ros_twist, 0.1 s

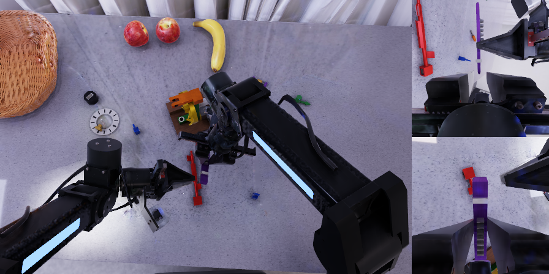R 326 -11 124, -19 33 -92, 18 94 30, 16. L 280 32 143, 8 -93 -36, 17 -34 93, 22. Camera 156 -5 766, 34 -1 -94, -3 -100 0

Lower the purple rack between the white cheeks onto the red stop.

right_twist: {linear: {x: 0.000, y: 0.000, z: 0.000}, angular: {x: 0.00, y: 0.00, z: 0.00}}
right_gripper: {position: 0.000}
left_twist: {linear: {x: -0.004, y: 0.002, z: -0.003}, angular: {x: 0.01, y: 0.00, z: 0.02}}
left_gripper: {position: 0.021}
